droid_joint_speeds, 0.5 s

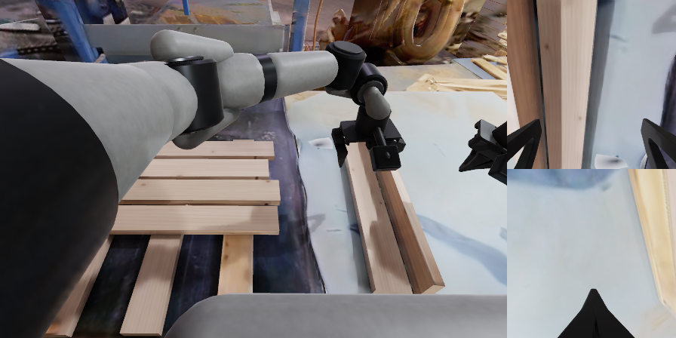R joints -62 74 -61 -74 -41 -62 -30, 454 -402 118, 18 21 -96, 49 83 27, 0. L joints -70 -4 -66 -65 -25 -32 -77, 475 -181 114, 0 -10 -100, 1 100 -10, 84. Torso joints 709. Base. Camera 64 60 505, 70 0 -71, 0 -100 0

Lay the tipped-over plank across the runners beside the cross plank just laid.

[0.00, 0.00, 0.00, 0.00, 0.00, 0.00, 0.00, 1.00, 0.10, -0.29, 0.12, 0.36, -0.21, -0.25, 0.00, 0.06, 0.000, 0.000, 0.000, 0.000]
